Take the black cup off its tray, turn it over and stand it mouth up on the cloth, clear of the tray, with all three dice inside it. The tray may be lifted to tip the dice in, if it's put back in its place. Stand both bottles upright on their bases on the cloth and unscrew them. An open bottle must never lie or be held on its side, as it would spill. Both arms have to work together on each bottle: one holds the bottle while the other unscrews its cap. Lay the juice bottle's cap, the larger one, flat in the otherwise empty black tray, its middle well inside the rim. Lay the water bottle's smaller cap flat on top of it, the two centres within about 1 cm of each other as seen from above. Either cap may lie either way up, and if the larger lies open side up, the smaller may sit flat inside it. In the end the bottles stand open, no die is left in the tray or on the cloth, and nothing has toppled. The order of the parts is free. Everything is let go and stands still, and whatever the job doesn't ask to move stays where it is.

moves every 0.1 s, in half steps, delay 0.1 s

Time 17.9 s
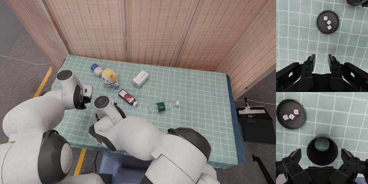C561 R462739323499600501600501498085e527607254 L420728350500600500498500400029e436597255

R534470532504486502500 L524512491500486500500
R539486546504484504500 L526514491500482500500
R549498557504482504500 L531518488500480500500
R528498534502490504500 L520512493500488500500
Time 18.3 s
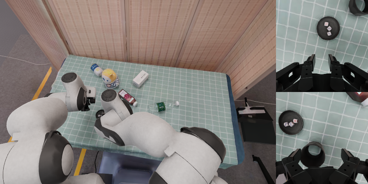C561 R470733332497600504600503509085e533604255 L425731348500600499510499401029e437597255

R524494529502490504500 L518512495500488500500
R528492536504484504500 L522514493500482500500
R547492555506484506500 L533520490500480500500
R532494534504490504500 L522512493502488500500
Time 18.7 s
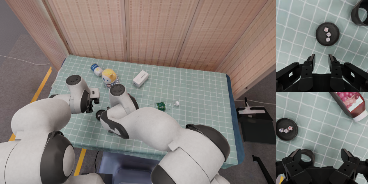C561 R476732341494600506598505519085e536604257 L430734346500600499522499403029e437598256

R522496527502488504500 L516512495502488500500
R526494535504484504500 L520516493500482500500
R549492559506484504500 L531522490500480500500
R532496538504490502500 L522514495500488500500
